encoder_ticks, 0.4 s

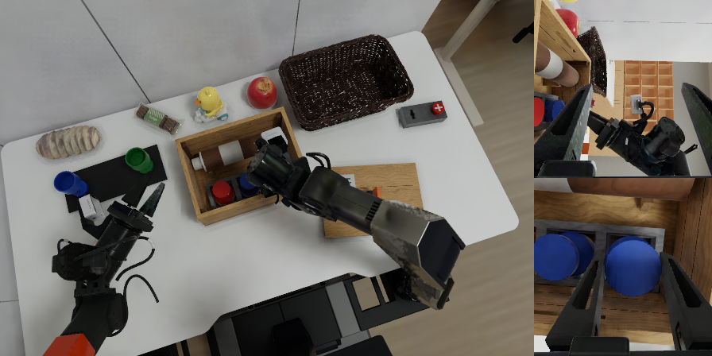R joints 42 117 -93 41 -16 33, 352 -85 102, 55 5 -84, 9 -100 0, 40. L joints -11 97 -33 -60 -34 -90, 365 158 210, 70 -72 -2, 2 0 100, 67. Camera 132 9 855, 26 -9 -96, -31 -95 0
2525,3377,991,2512,1863,2419,40,1922,3153,1676,1367,1660,1021,67

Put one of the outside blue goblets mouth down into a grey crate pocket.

2527,3375,1048,2453,1863,2421,0,1923,3151,1675,1365,1660,1024,68
